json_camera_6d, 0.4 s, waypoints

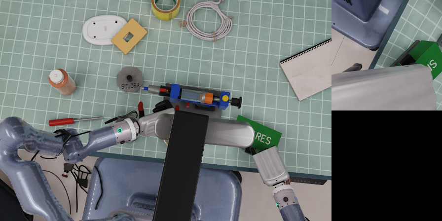R 294 167 1301, -18 9 98, -37 -93 1, 97, tips -13 34 149, -26 146 147, -27 76 81, -46 82 80, -64 89 75. L -18 -11 1262, 6 -43 90, 100 9 -2, 96, tips 13 34 146, 26 148 144, 26 80 79, 43 82 74, 61 89 69. Camera 1386, 0 -18 -98
{"right": {"position": [0.294, 0.167, 1.301], "rotation": [-0.912, 0.362, -0.195, -0.372, -0.928, 0.015], "gripper": 0.097, "thumb": [-0.013, 0.034, 0.149], "index": [-0.026, 0.146, 0.147], "middle": [-0.027, 0.076, 0.081], "ring": [-0.046, 0.082, 0.080], "little": [-0.064, 0.089, 0.075]}, "left": {"position": [-0.018, -0.011, 1.262], "rotation": [0.069, -0.898, -0.434, 0.996, 0.088, -0.024], "gripper": 0.096, "thumb": [0.013, 0.034, 0.146], "index": [0.026, 0.148, 0.144], "middle": [0.026, 0.080, 0.079], "ring": [0.043, 0.082, 0.074], "little": [0.061, 0.089, 0.069]}}

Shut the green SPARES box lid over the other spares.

{"right": {"position": [0.291, 0.178, 1.314], "rotation": [-0.912, 0.360, -0.196, -0.370, -0.929, 0.015], "gripper": 0.101, "thumb": [-0.013, 0.034, 0.149], "index": [-0.026, 0.145, 0.147], "middle": [-0.027, 0.076, 0.081], "ring": [-0.046, 0.082, 0.080], "little": [-0.063, 0.089, 0.075]}, "left": {"position": [-0.011, 0.009, 1.312], "rotation": [0.060, -0.789, -0.611, 0.997, 0.022, 0.069], "gripper": 0.101, "thumb": [0.013, 0.034, 0.146], "index": [0.026, 0.147, 0.144], "middle": [0.026, 0.080, 0.079], "ring": [0.043, 0.082, 0.074], "little": [0.061, 0.089, 0.069]}}
